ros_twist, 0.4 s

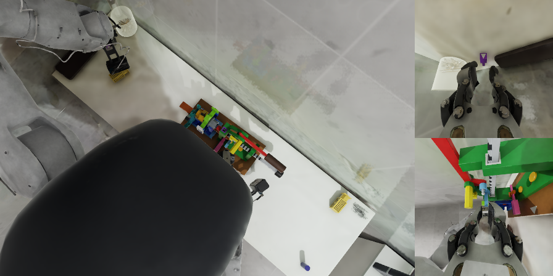R 281 -4 110, 79 61 5, -2 11 -99, 13. L 320 570 46, 16 38 -91, -90 43 2, 24. Camera 156 -38 994, 14 12 -98, 65 -76 0

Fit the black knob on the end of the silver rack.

right_twist: {linear: {x: -0.022, y: -0.196, z: -0.022}, angular: {x: -0.65, y: 0.23, z: 0.52}}
right_gripper: {position: 0.012}
left_twist: {linear: {x: 0.000, y: 0.000, z: 0.000}, angular: {x: 0.00, y: 0.00, z: 0.00}}
left_gripper: {position: 0.025}
